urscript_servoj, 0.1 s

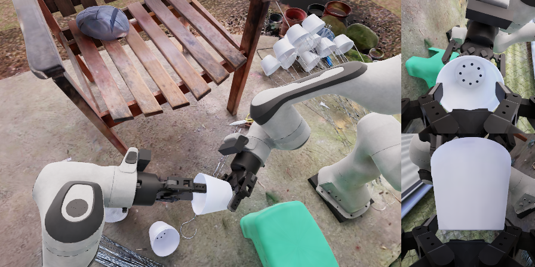R joints 74 -10 -14 -148 112 111 -126, 88 56 375, -51 86 -1, 40 23 -89, 85. L joints -14 -48 -22 -161 -83 97 -23, 143 104 407, -38 -82 -42, -18 -39 91, 78. Camera 18 156 969, 42 -22 -88, -45 -89 0
servoj([1.2972, -0.1747, -0.2436, -2.5913, 1.9470, 1.9371, -2.2021]) # right
rq_move(0) # right
servoj([-0.2467, -0.8448, -0.3832, -2.8021, -1.4552, 1.6952, -0.3978]) # left
rq_move(20) # left

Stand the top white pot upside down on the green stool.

servoj([1.2973, -0.1650, -0.2445, -2.5861, 1.9483, 1.9343, -2.2041]) # right
rq_move(21) # left
